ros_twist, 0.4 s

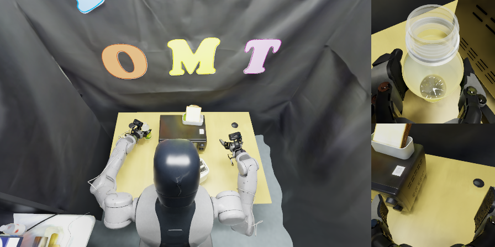R 453 -341 332, 93 26 -27, 28 -96 1, 121. L 634 234 147, 80 -47 -38, -50 -86 0, 69. Camera -131 -19 1418, 53 -4 -84, -3 -100 3

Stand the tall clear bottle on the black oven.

right_twist: {linear: {x: 0.000, y: 0.000, z: 0.000}, angular: {x: 0.00, y: 0.00, z: 0.00}}
right_gripper: {position: 0.121}
left_twist: {linear: {x: -0.001, y: 0.001, z: 0.062}, angular: {x: 0.00, y: 0.00, z: 0.00}}
left_gripper: {position: 0.063}
